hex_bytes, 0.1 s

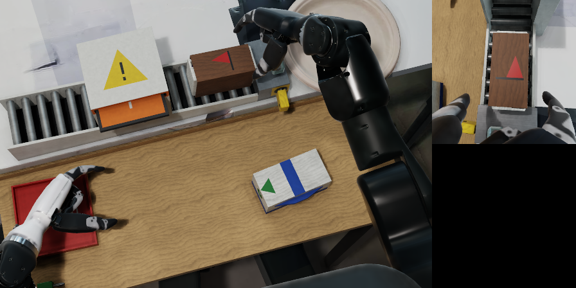R 44 1007 492, -53 82 -21, -31 4 95, 76, tips -20 65 178, -19 157 186, -23 86 125, -40 84 125, -57 84 117. L -181 1093 274, 91 35 20, -26 12 96, 84, tips 21 74 170, 20 175 172, 26 105 118, 46 107 114, 62 108 107. Camera 1121, 0 95 32, 100 0 0

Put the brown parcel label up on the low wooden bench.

8008008008008008002F88008008008008008008008008008008008008008008008277EF84A80D7C67FE0C5800800800800800800800800800800800800800800800
